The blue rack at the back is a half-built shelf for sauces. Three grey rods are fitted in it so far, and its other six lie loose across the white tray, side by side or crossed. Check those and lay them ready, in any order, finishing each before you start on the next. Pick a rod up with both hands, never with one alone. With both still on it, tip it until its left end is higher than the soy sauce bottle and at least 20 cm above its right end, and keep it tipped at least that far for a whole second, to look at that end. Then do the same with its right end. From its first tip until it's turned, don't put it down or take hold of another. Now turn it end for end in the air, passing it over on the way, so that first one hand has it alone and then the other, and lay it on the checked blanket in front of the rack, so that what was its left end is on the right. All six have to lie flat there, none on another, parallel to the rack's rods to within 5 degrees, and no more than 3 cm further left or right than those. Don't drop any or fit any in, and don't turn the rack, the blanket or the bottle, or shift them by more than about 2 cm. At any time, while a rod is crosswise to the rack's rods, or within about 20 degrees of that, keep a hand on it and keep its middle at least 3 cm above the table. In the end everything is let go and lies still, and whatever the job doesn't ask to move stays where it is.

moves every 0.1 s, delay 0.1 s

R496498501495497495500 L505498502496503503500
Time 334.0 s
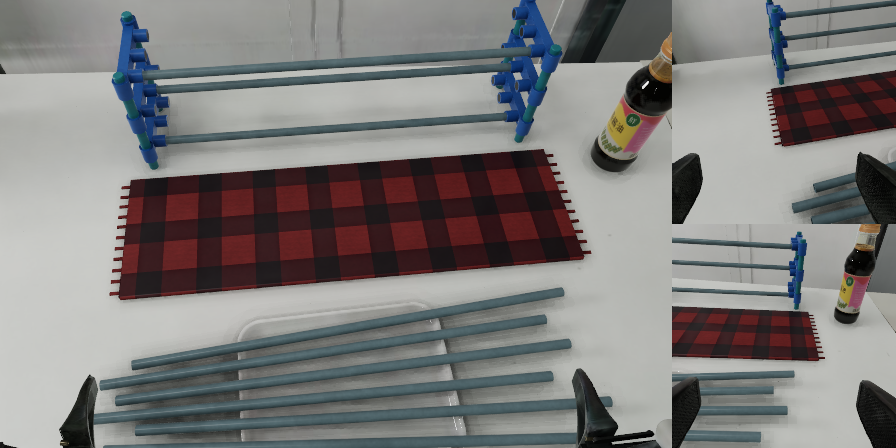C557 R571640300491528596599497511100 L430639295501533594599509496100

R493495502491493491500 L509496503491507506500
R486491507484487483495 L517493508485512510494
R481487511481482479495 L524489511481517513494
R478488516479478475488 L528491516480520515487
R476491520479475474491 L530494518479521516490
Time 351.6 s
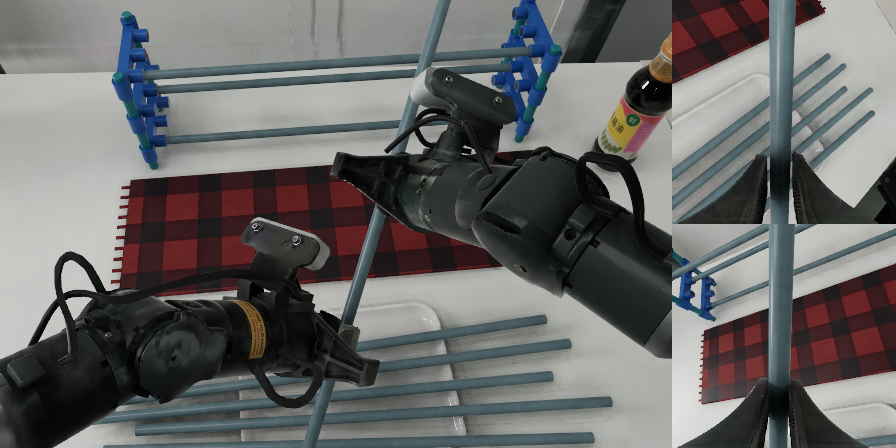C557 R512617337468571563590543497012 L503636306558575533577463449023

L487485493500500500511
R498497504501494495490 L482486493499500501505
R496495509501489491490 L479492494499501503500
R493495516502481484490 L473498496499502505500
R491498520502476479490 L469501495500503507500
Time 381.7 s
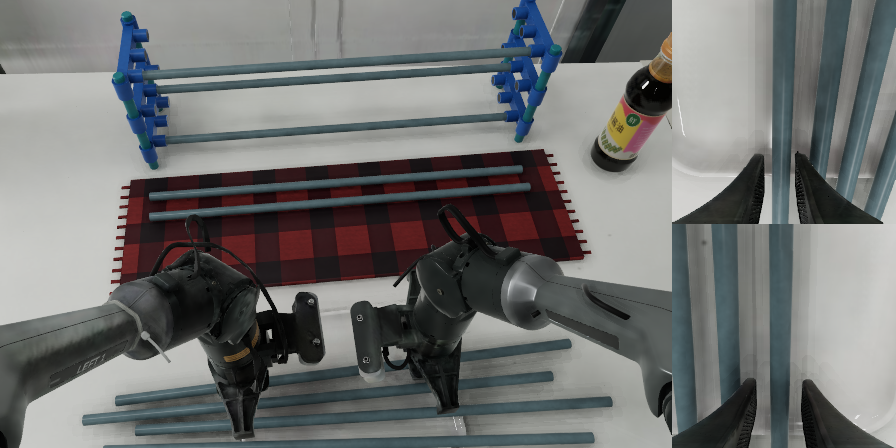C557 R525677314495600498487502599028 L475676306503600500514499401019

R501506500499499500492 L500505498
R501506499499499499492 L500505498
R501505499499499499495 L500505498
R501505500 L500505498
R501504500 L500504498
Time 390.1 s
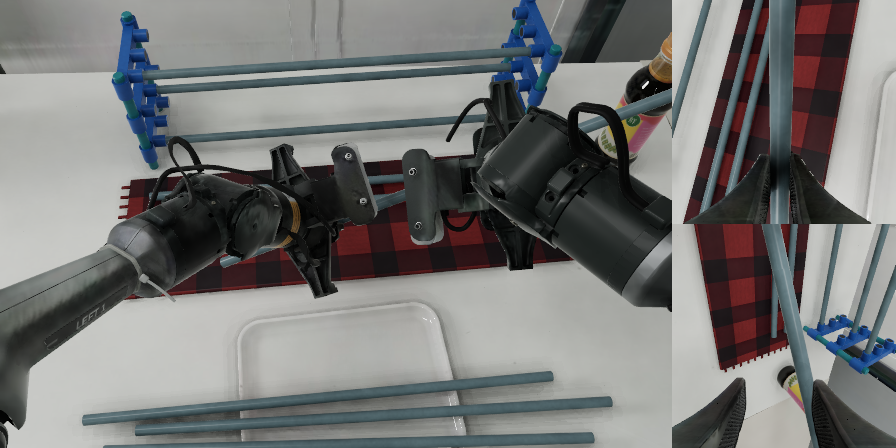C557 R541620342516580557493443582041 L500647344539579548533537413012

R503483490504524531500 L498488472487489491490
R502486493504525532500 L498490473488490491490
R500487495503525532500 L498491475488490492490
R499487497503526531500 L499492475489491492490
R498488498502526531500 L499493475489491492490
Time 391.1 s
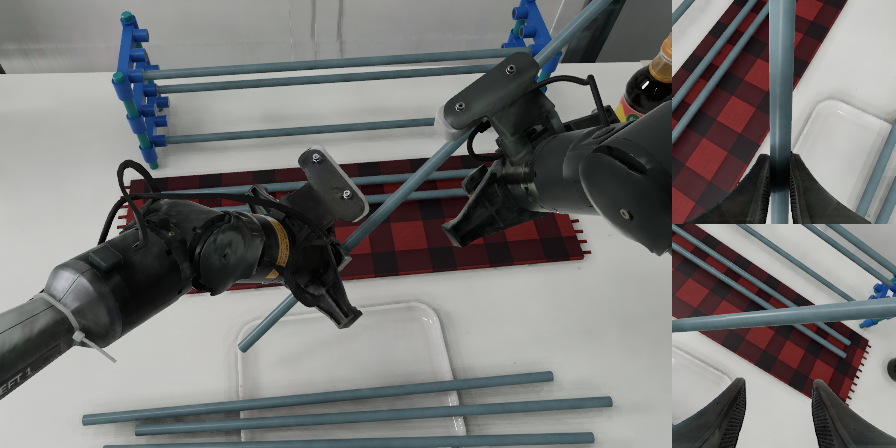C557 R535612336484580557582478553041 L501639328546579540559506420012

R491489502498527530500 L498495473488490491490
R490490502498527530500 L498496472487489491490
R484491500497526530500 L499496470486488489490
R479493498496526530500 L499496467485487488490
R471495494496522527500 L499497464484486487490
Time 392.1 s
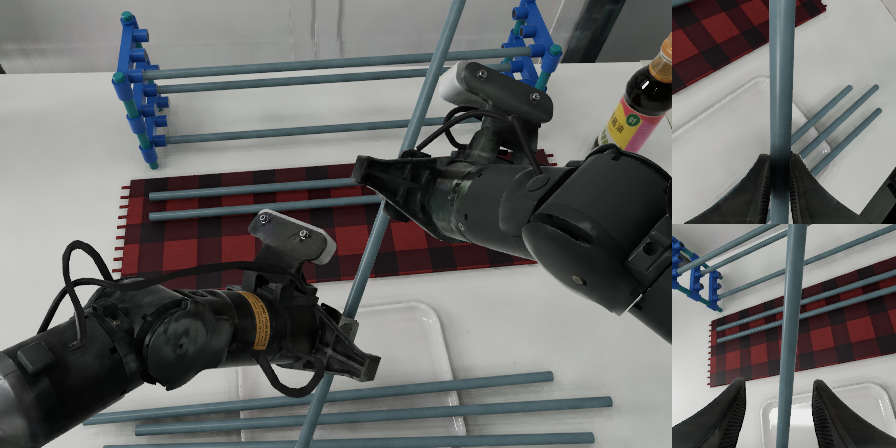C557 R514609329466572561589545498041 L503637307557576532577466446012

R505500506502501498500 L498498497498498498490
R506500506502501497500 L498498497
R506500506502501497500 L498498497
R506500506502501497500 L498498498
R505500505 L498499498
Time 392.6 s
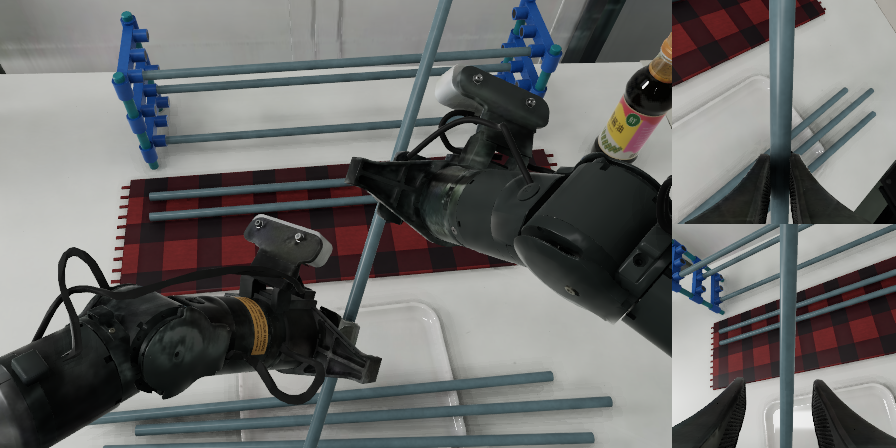C557 R514609330466571562589545497041 L503636306558575533577463448012

R503500504 L498501498
R502500503 L498501499
R502499502
R501499501
hold
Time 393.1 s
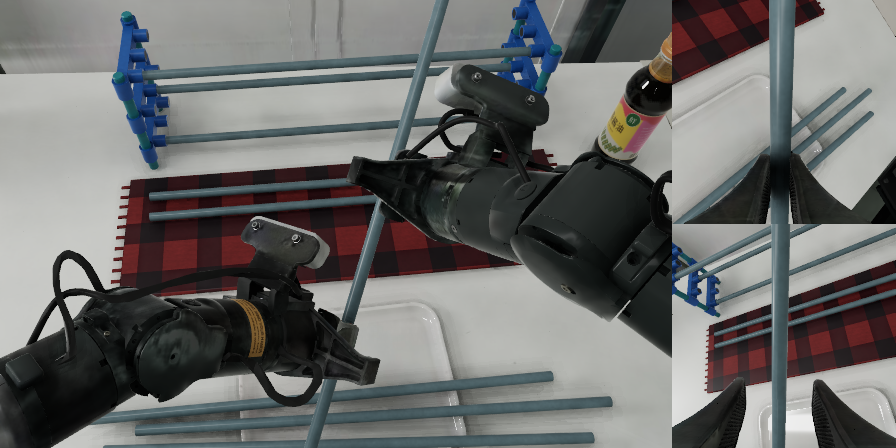C557 R515610331468571563590543497041 L503636306558575532577462449012

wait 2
R497505507
R494512514500499501500
R492516517501499501493
R490517517501499501493
R492514511500499501490
R495511507499499501493
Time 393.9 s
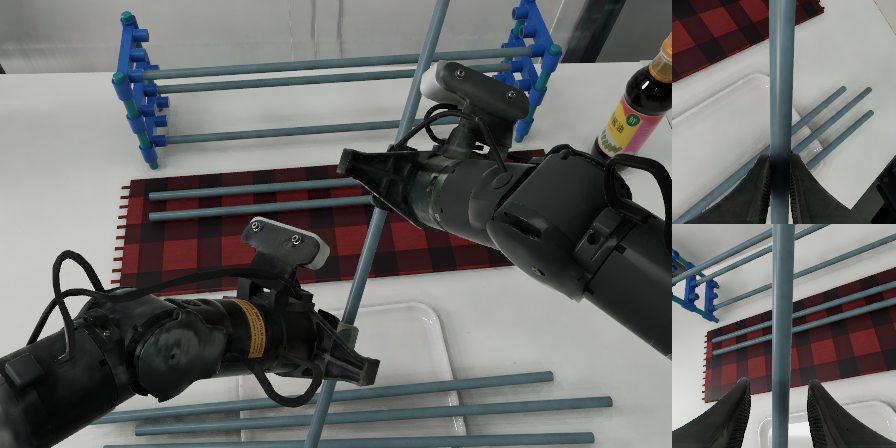C557 R513614336468570564590543498034 L503636306558575532577462449012

R498507502499499500490
R498505500499499500493
R498504498
R498504498
R498503498
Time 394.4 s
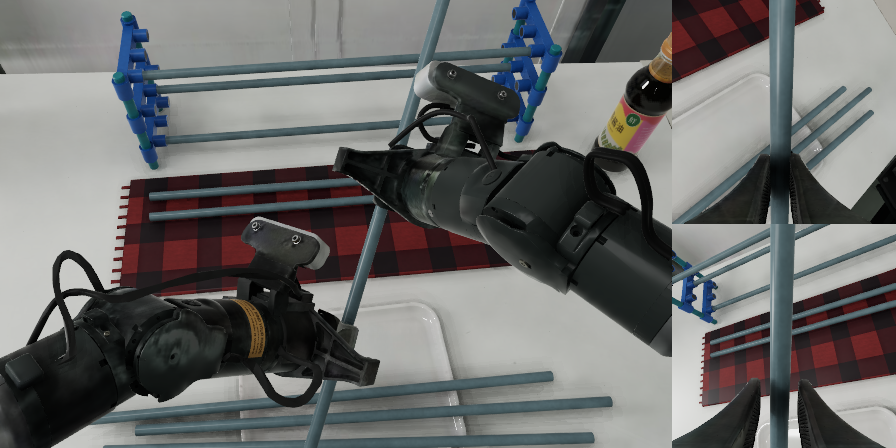C557 R512615338468570564590543498023 L503636306558575532577462449012

R498503498
R498503498499499501477
R499503498500500500477
R499502499500500500489
R499501499500500500489
R500500500500500500489
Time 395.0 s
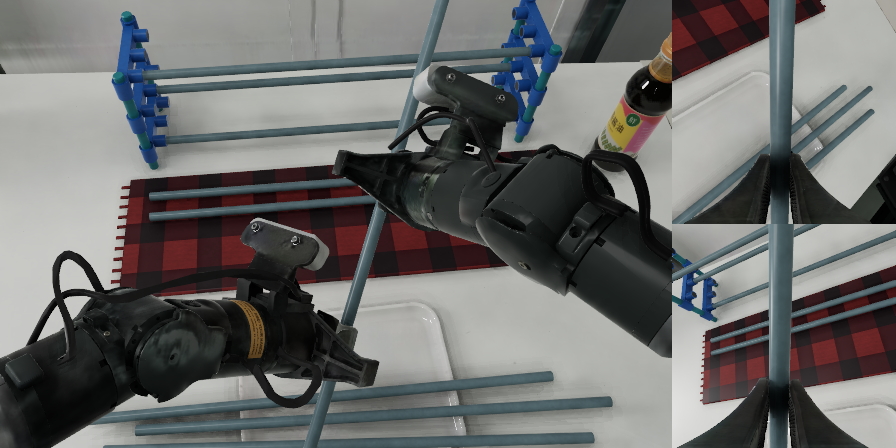C557 R512616337467571563590544498012 L503636305558575532577462449012

L501499501501500500521
L501499500501500500522
L494491497501500499524
R499498500 L487483495501500500510
R498496504501495496490 L483485493500500501505
R496494507502490491490 L480492494
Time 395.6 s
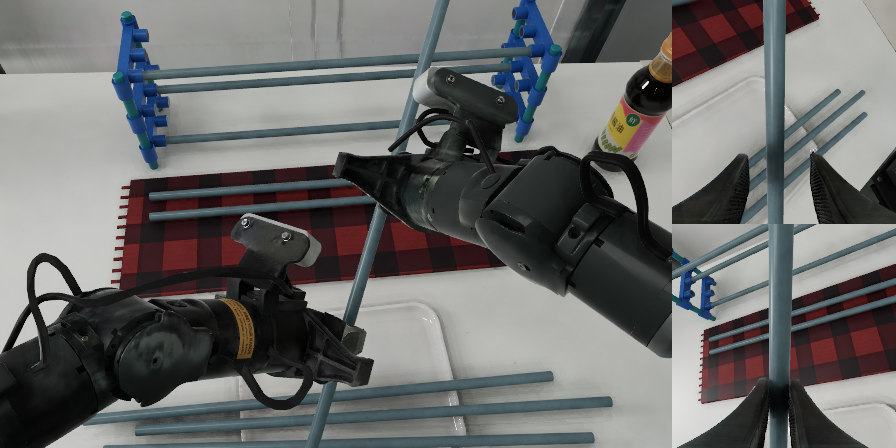C557 R512617337468571562590543498012 L501632304559574533577462448039

R493493512503481484490 L476497495500502504500
R494493516503476479490 L471500494500503506500
R493498518503472475490 L468506492501506509500
R493502519503470474490 L466511491501508511500
R492508519503470475490 L466517491502510513500
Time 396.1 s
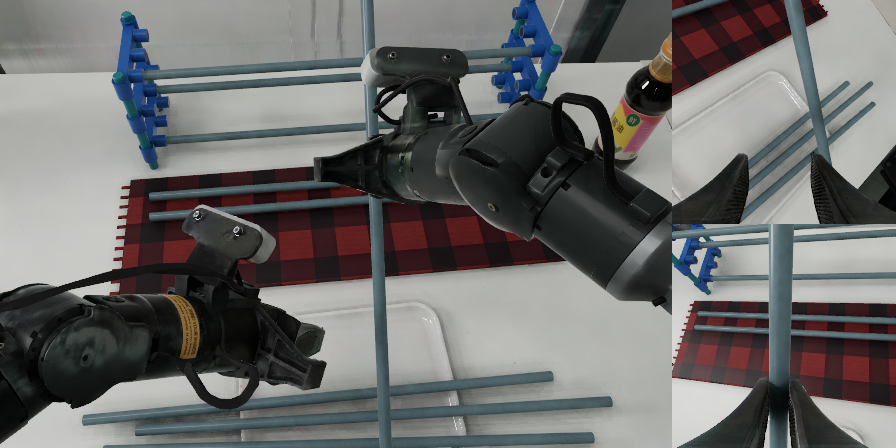C557 R508616342468575558595523523012 L492628303557575534577466447040

R493513520503470475490 L466520490503512515500
R492518520503470476490 L466523490503514516500
R492521520502469476490 L464526490503516518500
R491526521502469476490 L463529490502519519500
R491530521502469476490 L463531489502521520500
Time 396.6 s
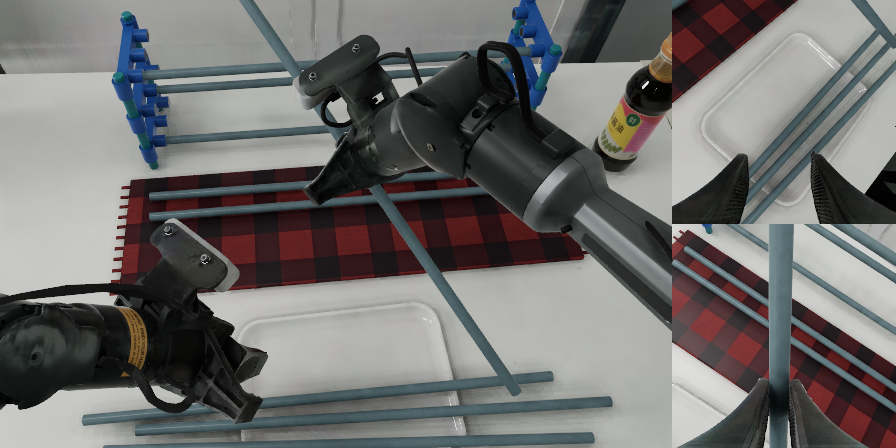C557 R503625351473584548574486565012 L478634300547583529572484432040

R491536522502469477490 L462533488500523521496
R491540523502469477490 L462535488499525521500
R492546524502468477490 L461538487497527522489
R493550525501468477490 L462541486495530522491
R493558524500469478490 L464544486493531521487
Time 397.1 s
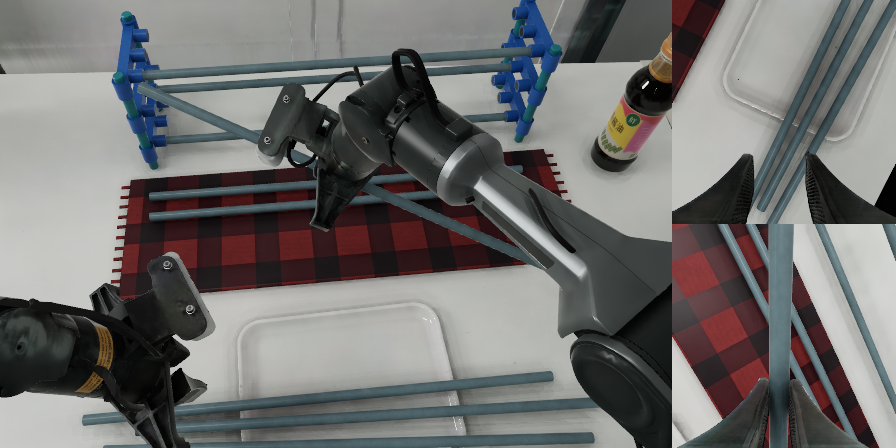C557 R498644360481590540531467589012 L463645297532593520548502412031

R493563524499470479490 L467545487491532520490
R495560518497477484490 L479542492491526515494
R497554513495484489490 L489539496492520511500
R500538507497492494490 L495527497494512507500
R501525504498497498490 L497517498496506504500
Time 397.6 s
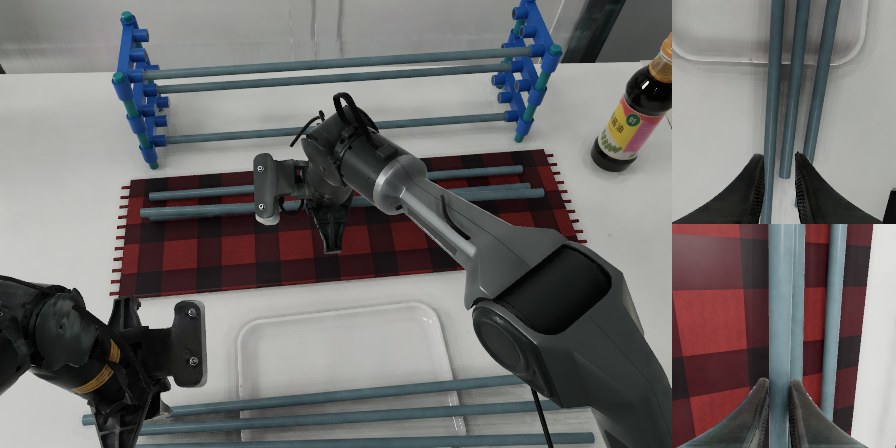C557 R495671367490595531491468594012 L455659295517599504514501401019

R501512503 L498510496497503503500
R501507503 L498508495497502502500
R502503502 L498507495497502502500
R502501502 L498507495497501502500
R503499502 L498506495498501502500
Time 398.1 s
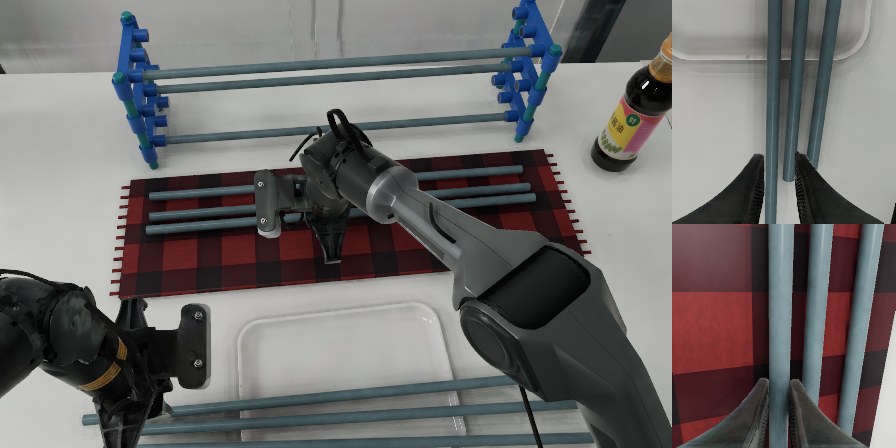C557 R495678367491595530489469594012 L454661295515599502512500401019

R503498501 L498504496
R502497502 L499502498
R502497502
R502497501
R501497501
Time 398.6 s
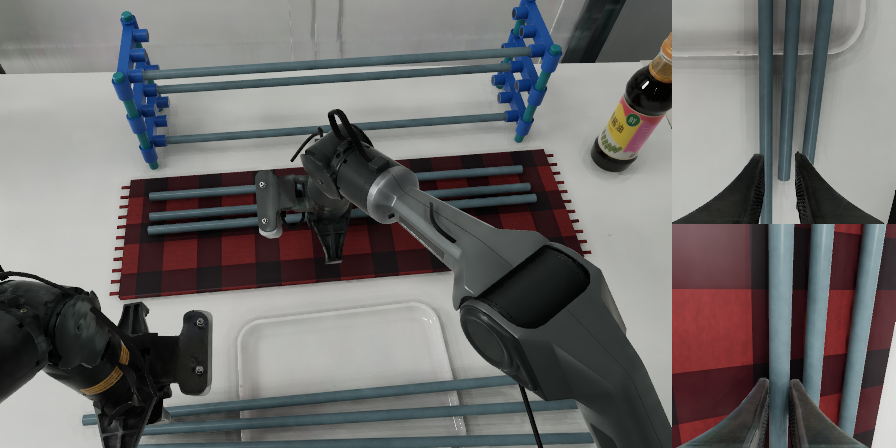C557 R495678367491595530489469595012 L454662294514599500510499401019

R500497500
R500497500
R499497500
R499497500
R500498500
R500498500
R500498500
R500498500
R500498500
R500498500
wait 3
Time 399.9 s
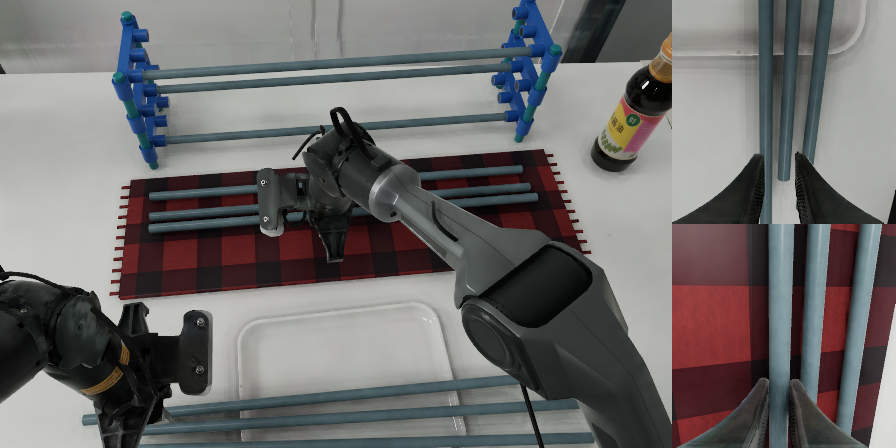C557 R495677368491595530489469595012 L454662294514599500511499401019

hold
hold
R500500500500500500514
R500500500500500500511
R500495499500500500510
R501490497
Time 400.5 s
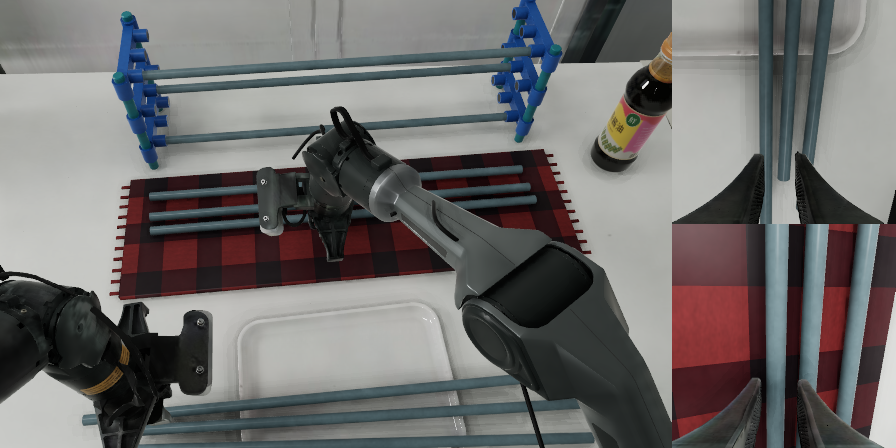C557 R495677368491595530489469594022 L454662294514599500511499401019

R505475490499500499500
R509463483498499499500
R518460462493499499500
R525463445490499498500 L500500500
R530477430486499498500 L504501502499500502500
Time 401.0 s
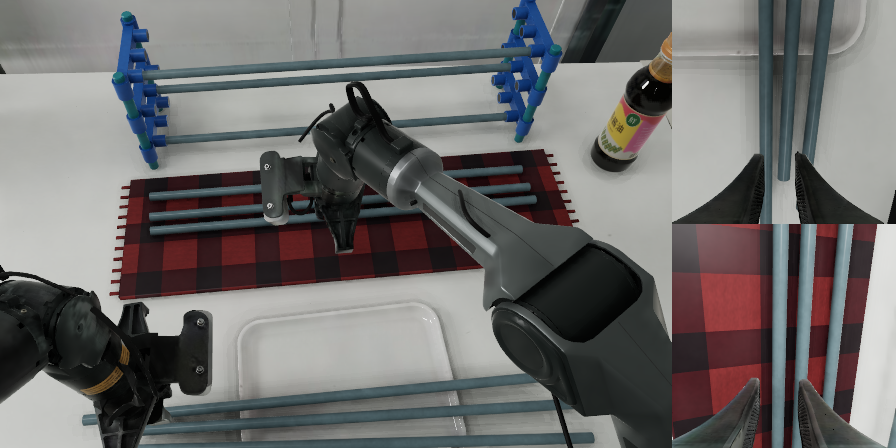C557 R499663361490595528489471595023 L454662294514599500511499401019

R531489424485499498500 L507501505499500503500
R529502420485499498500 L513502508500500505500
R527510419485499498500 L518500511501500506500
R523517419486499498500 L524502511501500506500
R520521420488500499500 L528504512501499505500
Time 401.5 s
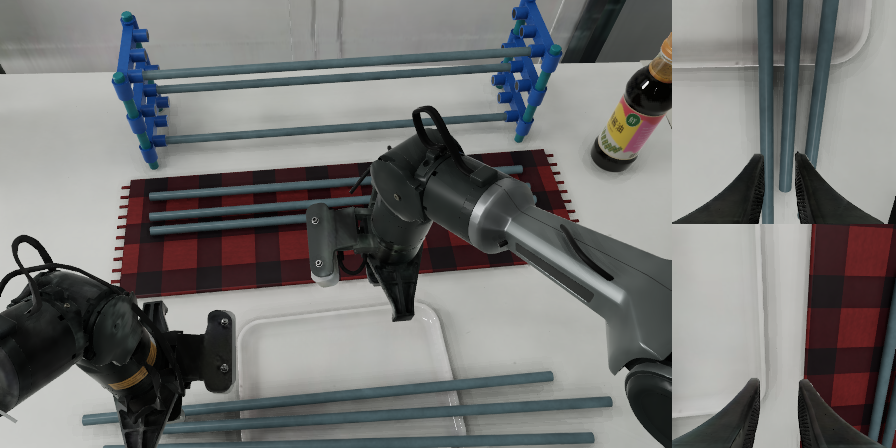C557 R514657331494599509489490599023 L458663295508600499510498400019

R512524432491500499500 L527505509500499503500
R505525444493501500500 L524505507
R496522463495501500500 L517503506
R491519475497502500500 L512501505
R492512487 L507499505
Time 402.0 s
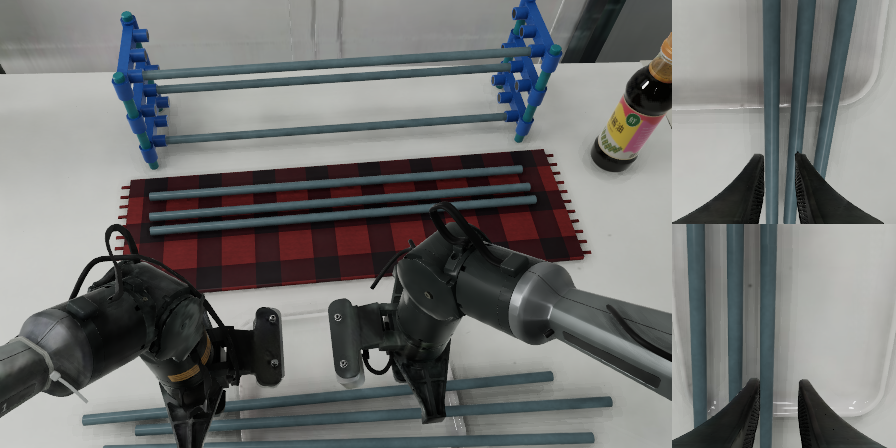C557 R519664307495600498488501599023 L466666297503600497510497401019

R496509493 L505498505
R499507496 L504497505
R500507496 L504497505
R501507496 L503497505
R501506497 L502498504
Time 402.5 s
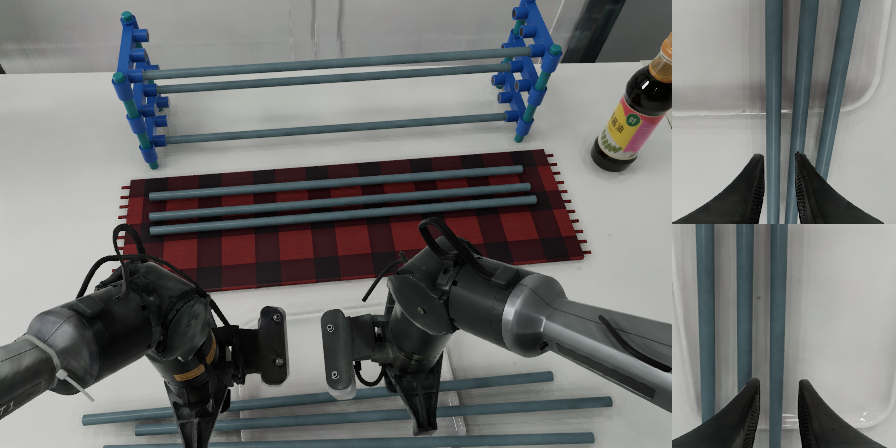C557 R517665306495600498489501599023 L467666298503600498511497401019

R500505498 L501499502
R500504499
R500502499
hold
hold
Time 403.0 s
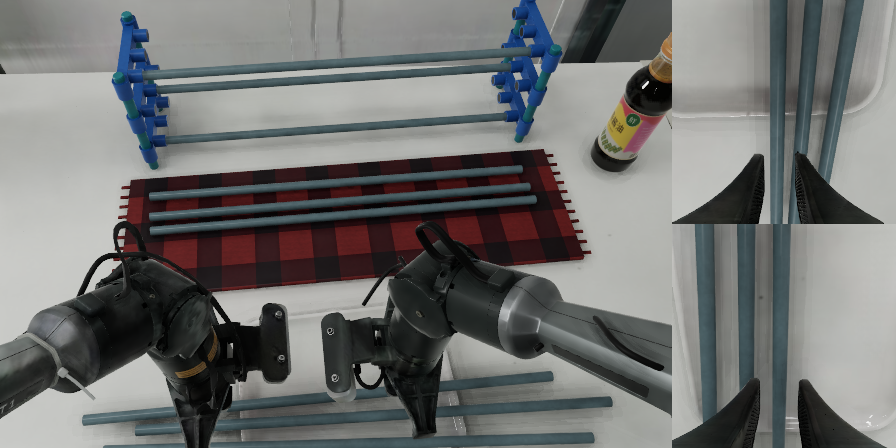C557 R518667305495600497489502599023 L468666298504600498510498401019

hold
R500512500 L500511501
R499523500 L499523502
R499529500 L499529501
R499528501 L497531498
R499520501 L497524496
R499513502 L498517495
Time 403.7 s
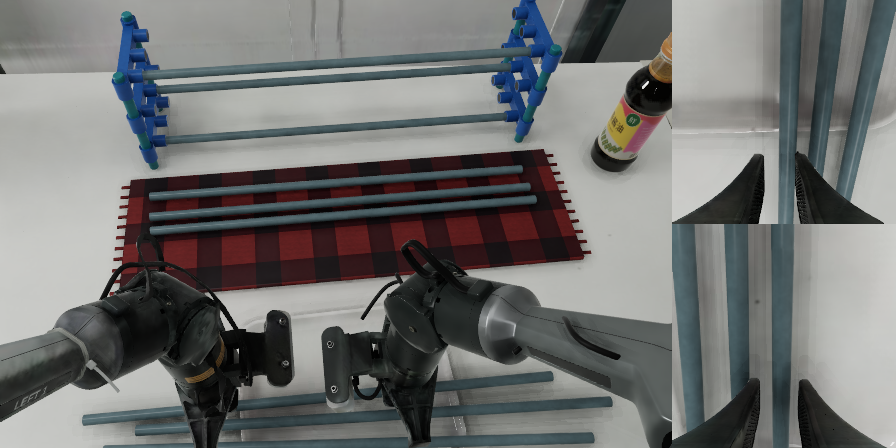C557 R518676305496600497490503599023 L468674300504600500510500401019

R499506501 L498510495
R499503501 L498507495
L497505494
L497503494
L497503494
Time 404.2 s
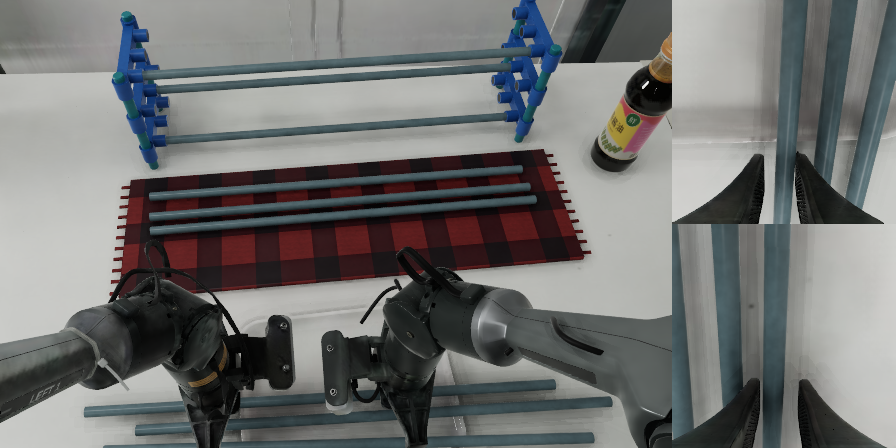C557 R518678305496600497491502600023 L468677300504600500510500401019

L498502495
L498501497
R500500500500499500476 L499501498500500501481
R500500500500499500476 L500500499500500501481
R500500500500499500489 L500500500500500501489
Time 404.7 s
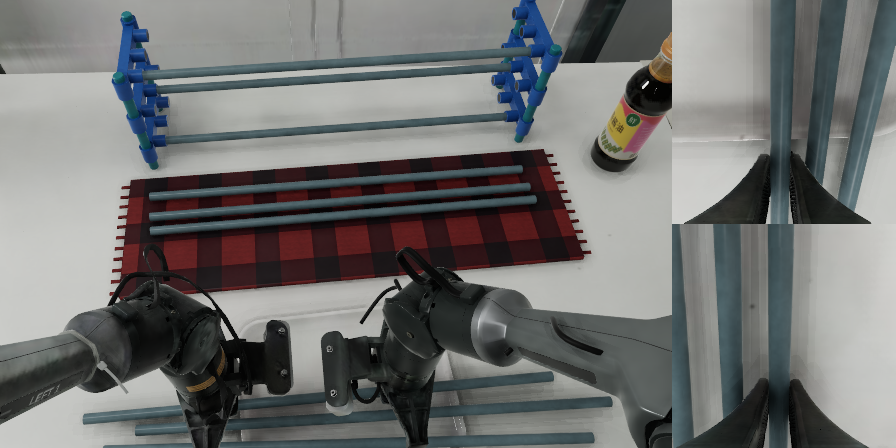C557 R517678305496600497490502599012 L468677299504600499510498401012

R500499500500499500489 L499500500500500501490
R500499500500499500489 L499500500500500500490
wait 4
R500491501501500500490 L499491501501500501490
R499483502 L499482503
R496467512506501502490 L497465513506500502490
R495455519510502503490 L495451522509502503490
R491449533515504506490 L493442537515503505490
